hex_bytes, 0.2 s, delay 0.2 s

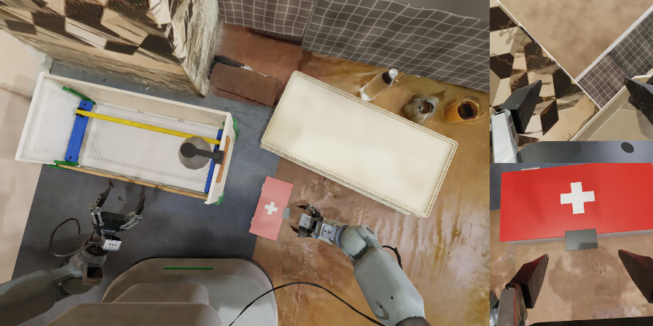R 173 1060 -113, -47 87 16, 32 0 95, 77. L -314 705 -14, 54 -27 79, 70 67 -25, 89. Camera 1137, -2 100 9, 100 2 0

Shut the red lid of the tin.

8658056CA7EA80D7FF0007F47256F980080080020C
